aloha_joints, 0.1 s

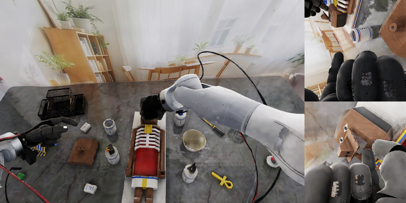R joints -24 -66 5 -64 -86 -39 -13, 536 -20 104, 7 -14 -99, -35 -93 10, 5, tips -3 -146 209, 4 -146 188, -6 -114 116, 1 -118 100, 4 -112 83. L joints 93 -69 -112 -92 10 8 -55, 434 272 172, 9 -99 7, 72 1 -69, 59, tips -36 130 201, -24 202 194, -14 134 98, -5 130 90, 3 129 80. Camera 98 -12 714, 66 -1 -75, -1 -100 0
[1.630, -1.199, -1.962, -1.599, 0.170, 0.144, -0.965, 0.64, -0.036, 0.130, 0.201, -0.024, 0.202, 0.194, -0.014, 0.134, 0.098, -0.005, 0.130, 0.090, 0.003, 0.129, 0.080, -0.417, -1.149, 0.083, -1.110, -1.500, -0.674, -0.227, 0.05, -0.003, -0.146, 0.209, 0.004, -0.146, 0.188, -0.006, -0.114, 0.116, 0.001, -0.118, 0.100, 0.004, -0.112, 0.083]

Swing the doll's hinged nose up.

[1.630, -1.199, -1.962, -1.599, 0.170, 0.144, -0.965, 0.65, -0.035, 0.130, 0.201, -0.024, 0.201, 0.194, -0.013, 0.134, 0.098, -0.005, 0.130, 0.090, 0.003, 0.129, 0.080, -0.411, -1.164, 0.074, -1.081, -1.520, -0.668, -0.256, 0.05, -0.003, -0.145, 0.209, 0.004, -0.146, 0.189, -0.006, -0.114, 0.116, 0.001, -0.118, 0.100, 0.004, -0.112, 0.083]
